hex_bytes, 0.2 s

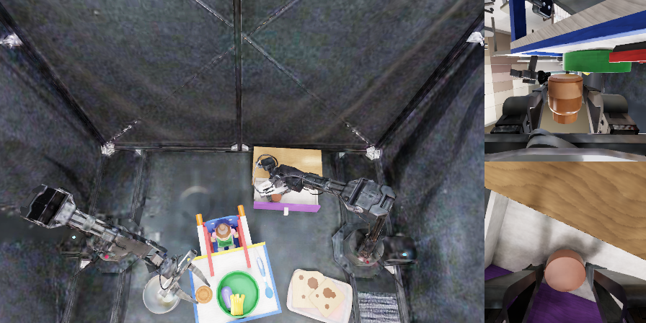R 135 1216 431, 0 100 -1, 93 0 36, 43. L -126 1044 57, 80 20 -57, 58 0 81, 51. Camera 1260, 0 90 43, 100 0 0

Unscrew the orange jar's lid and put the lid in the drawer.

8027FD807800800800FFF800800800800800800D69
